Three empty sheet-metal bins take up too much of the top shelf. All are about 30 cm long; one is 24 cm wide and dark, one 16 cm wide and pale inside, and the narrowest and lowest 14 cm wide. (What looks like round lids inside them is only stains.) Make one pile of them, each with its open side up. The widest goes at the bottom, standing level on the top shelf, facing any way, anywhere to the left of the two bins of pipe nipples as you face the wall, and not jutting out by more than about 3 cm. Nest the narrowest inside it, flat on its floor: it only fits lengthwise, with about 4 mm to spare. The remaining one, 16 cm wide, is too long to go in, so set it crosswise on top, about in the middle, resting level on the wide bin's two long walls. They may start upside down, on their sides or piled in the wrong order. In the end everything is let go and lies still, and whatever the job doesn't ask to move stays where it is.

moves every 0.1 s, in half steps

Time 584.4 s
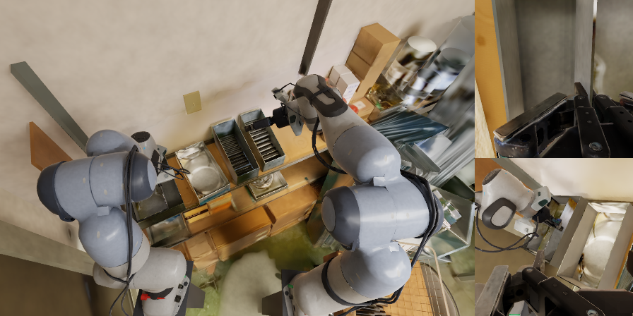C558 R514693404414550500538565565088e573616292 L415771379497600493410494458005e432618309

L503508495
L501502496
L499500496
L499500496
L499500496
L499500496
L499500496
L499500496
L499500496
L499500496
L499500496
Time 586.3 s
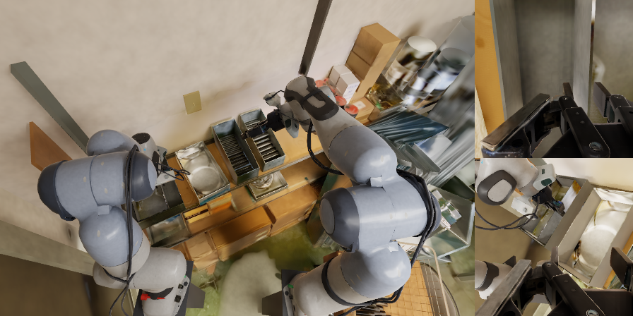C558 R510699398420559491532555577060e572616292 L415771379498600493410495457030e432618309

R444572432539444453500 L502442506
R446572434541444453500 L504396507
R450570432544442454500 L503358509
R452570432544442456500 L498334501501502502500
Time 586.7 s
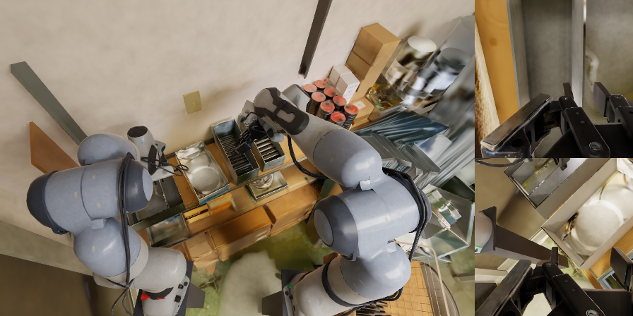C558 R501710388439577482517534592060e568616291 L416760380499600493409496459030e432615299

R455570433545442458500 L492326488503502503500
R457574434545442458500 L479336461505506503500
R458578436545442458500 L469348439508508504500
R456582439545440458500 L458368413511512503500
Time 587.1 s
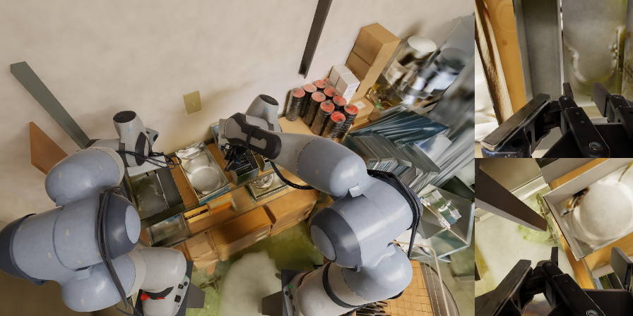C558 R494723377463592484494514599060e564616288 L413736376498600496407497462030e432613276

R453586440545440458500 L454382393513516502500
R449592443543440458500 L454390380515520501500
R446596446544442460500 L455394376515520501500
R449588460537450467500 L455392378518522503500
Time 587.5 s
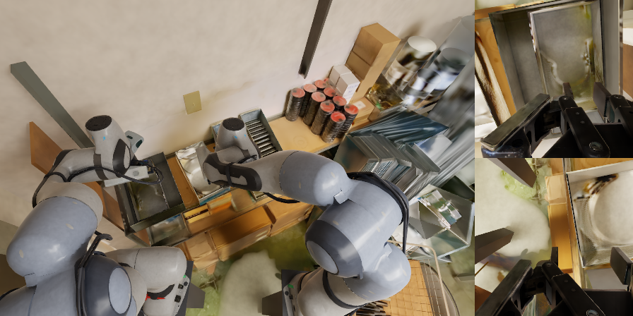C558 R487737367487599496465499593060e560616286 L406720361498600502404499471030e433618248

R452578470531458473500 L454392380518522503500
R465550489522474482500 L454392380518522503500
R477524506514486491500 L453392383520520502500
R484506514509494497500 L458406398518518503500
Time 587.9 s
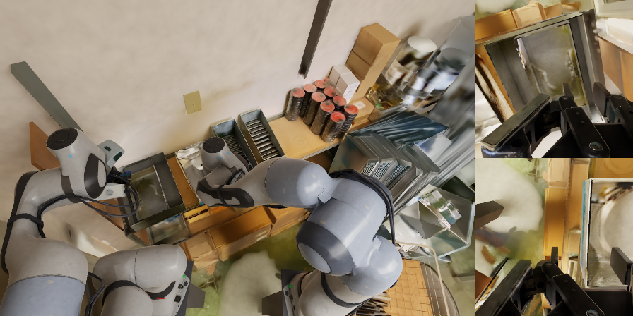C558 R484746362497600502452497587060e556618288 L399705344499599510402501483030e437632224

R487496517508498499500 L463422415516514503500
R487492517508498499500 L475450445509508503500
R487492517508498499500 L484474472503504503500
R488494515506498500500 L489490487
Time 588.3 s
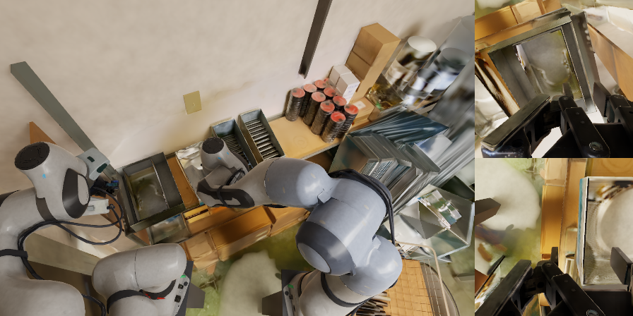C558 R483745364497600505451495587060e555618288 L397697336500598517401502488030e441644213

R488496508 L490498495
R491500503 L488498496
R494502500 L486494496
R496504499 L489494497
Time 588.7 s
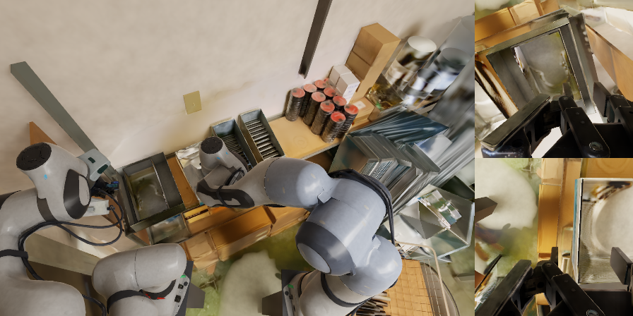C558 R482744365497600506450493587060e555618288 L396698335499599516401501489030e441644213

R497504499 L492494501
R498504501 L494492502
L497492503
L499494504
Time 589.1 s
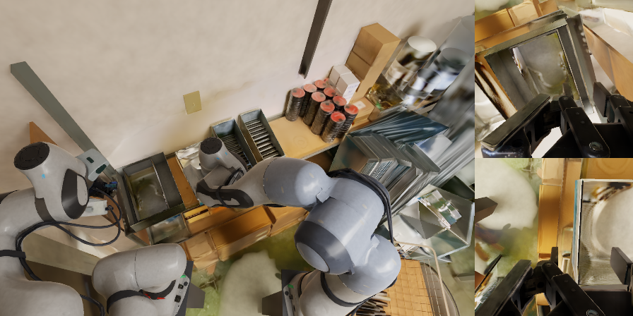C558 R482745365497600506450494587060e555618289 L396697334499599516401500489030e440644213

L499498504
hold
hold
hold
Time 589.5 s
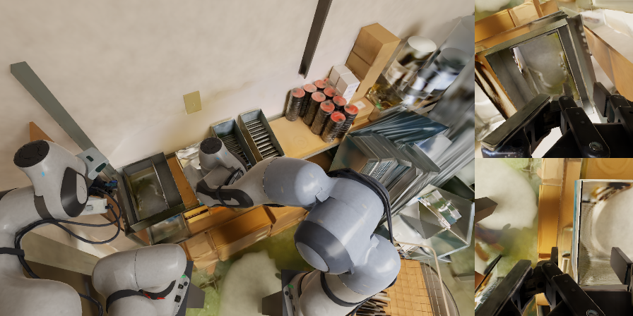C558 R482745365497600506450494587060e555618289 L396697335499599515401501488030e439643213

hold
hold
hold
hold
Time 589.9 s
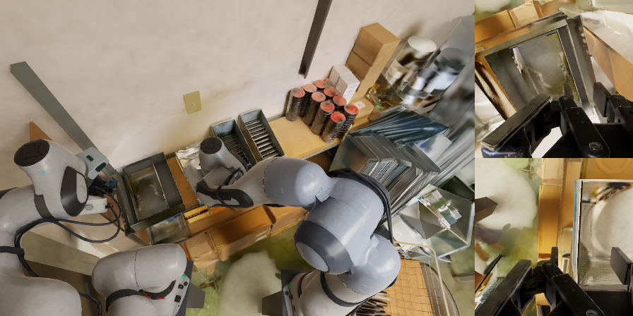C558 R482745365497600506450494587060e554618289 L396697335499599515401501488030e439643214

R501528502500500500476
R499558504500500500476
R500572506500500500477
R502584506500500500492
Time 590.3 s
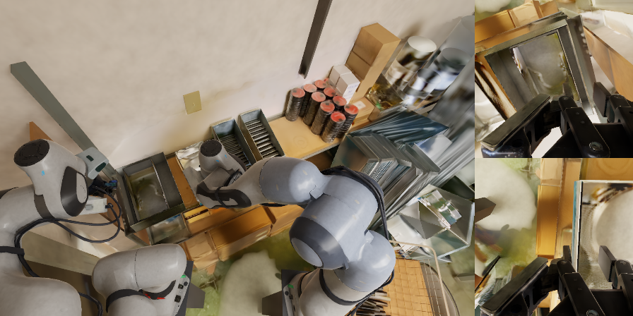C558 R481751365497600506450493586036e552620292 L396697335499599515401501488030e439643214

R504580505
R506566504
R508546506
R508534506
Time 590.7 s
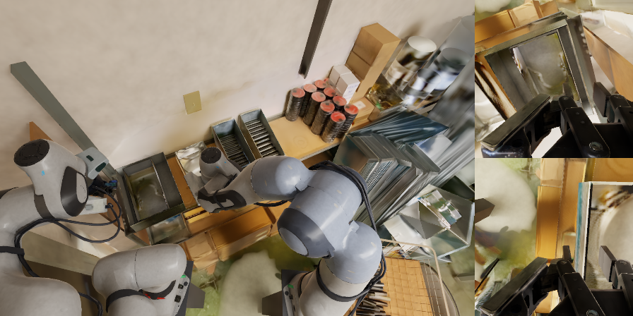C558 R481761365497600506450493586036e548623297 L396697335499599515401501488030e439643214

R509526508
R509522508
R508522506
R506524506
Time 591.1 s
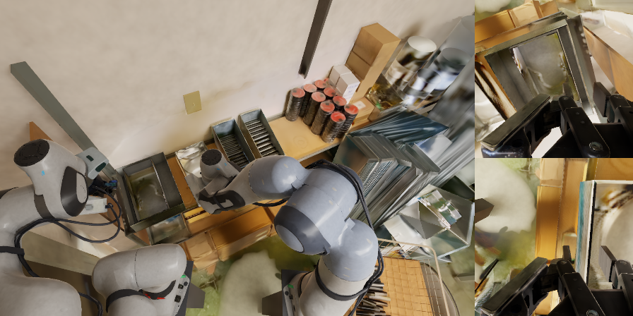C558 R481764365496600506450493586036e547624298 L396697335499599515401501488030e439643214

R506524506
R506524506
R507518508
R507512508
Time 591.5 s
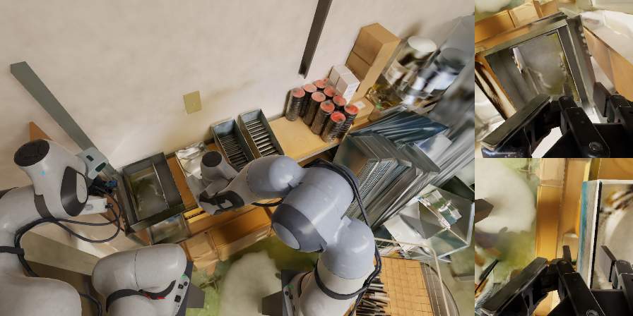C558 R481767365496600506450493586036e546625300 L396697335499599515401501488030e439643214

R507506508
R506504506
R506502506
R504502505
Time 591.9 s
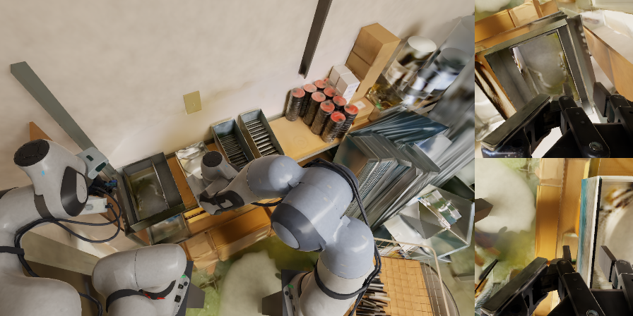C558 R481767366496600506450493586036e546626300 L396697335499599515401501488030e439643214

R503502503
hold
hold
hold
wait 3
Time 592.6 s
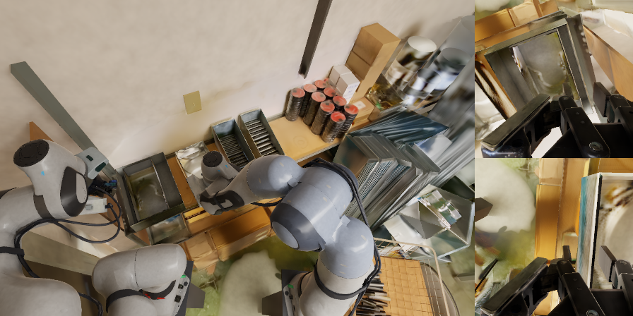C558 R482767366497600506450493586036e546626300 L396696335499599515401501488030e439643213

hold
hold
R500500500500500500464
R500500500500500500464
R500500500500500500464
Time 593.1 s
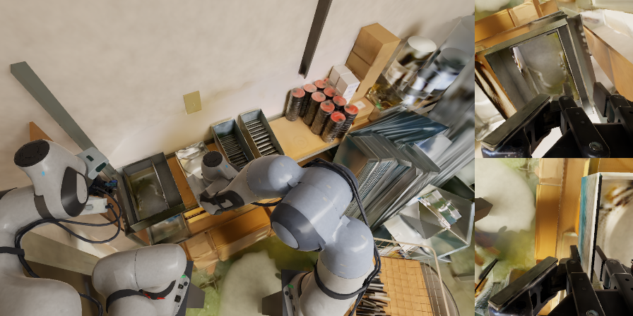C558 R482767366497600506450493586012e546626300 L396697335499599515401501488030e439643213

R500500500500500500479
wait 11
R500484500503500501496
R500470500
R500440500508500504496
R502410499510500505496
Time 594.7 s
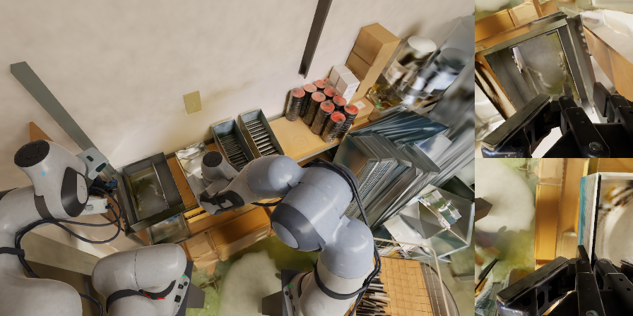C558 R481767367496600507450492586004e546625299 L396697335499599515401500488030e440643213

R503362495508496506496
R509322489508494504496
R503298489506478506496
R491288490507462508496
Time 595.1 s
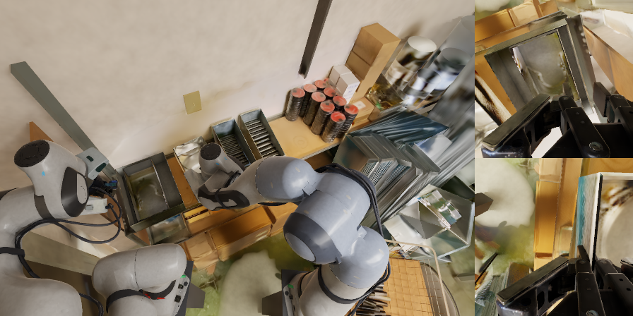C558 R482751367498600508447492584004e552620292 L396697335499599515401500488030e440643213

R472328497505444509496
R457376504503432509496
R447424511501424510496
R439454520499420509496
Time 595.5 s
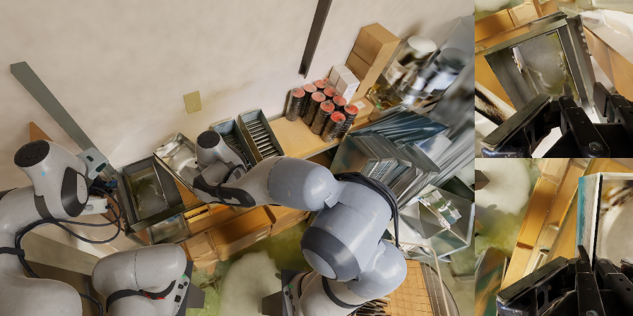C558 R479736366495600508423491563004e556617286 L396697335499599515401500488030e440643213

R430468530497418509496
R418470540497420509496
R403470551497420511496
R391470557497420511496
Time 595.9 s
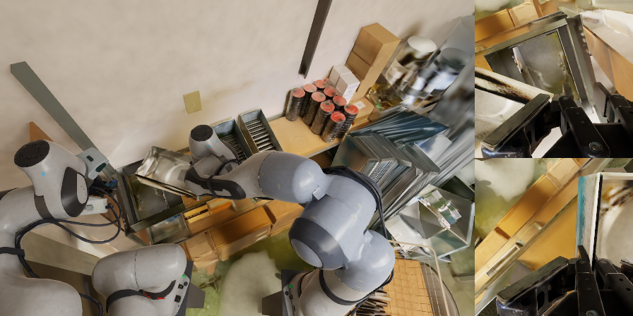C558 R471737370494600504404493527004e551620292 L396697335499599515401500488030e440643213

R374472565497420511496
R361474571496420512496
R351476577496420512496
R346478583495420510496
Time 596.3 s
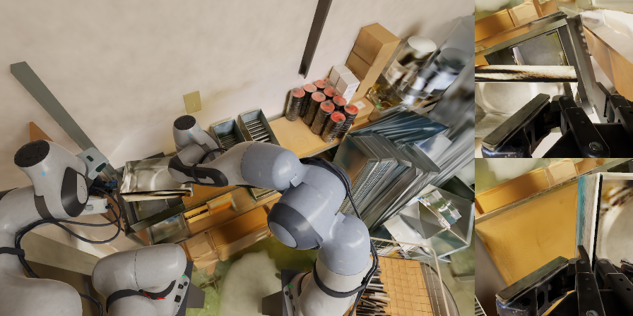C558 R455738378493600499401493487004e542629303 L396697335499599515401500488030e440643213

R361476578495430510496
R380474571497440509496
R416470553497460511496
R446464533497476511496
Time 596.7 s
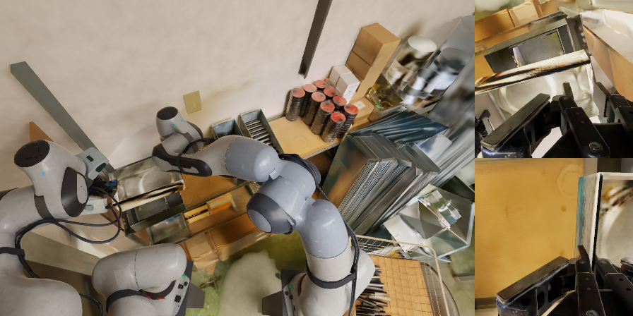C558 R442741386494600496407493463004e533641313 L396697335499599515401500488030e440643213

R466456518497486509496
R478450505497490509496
R481446500497492509496
R482448497497492509496
